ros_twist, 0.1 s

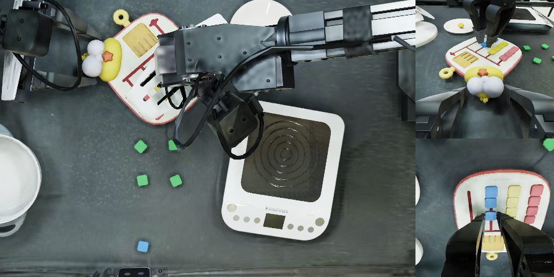R -24 -49 33, 1 4 -100, -67 74 2, 13. L -9 59 17, -14 -87 -47, -99 14 5, 51. Camera -114 -1 884, 0 -11 -99, 0 -99 11

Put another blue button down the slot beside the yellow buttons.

right_twist: {linear: {x: -0.012, y: -0.006, z: -0.001}, angular: {x: 0.00, y: 0.00, z: 0.00}}
right_gripper: {position: 0.000}
left_twist: {linear: {x: 0.000, y: 0.000, z: 0.000}, angular: {x: 0.00, y: 0.00, z: 0.00}}
left_gripper: {position: 0.014}
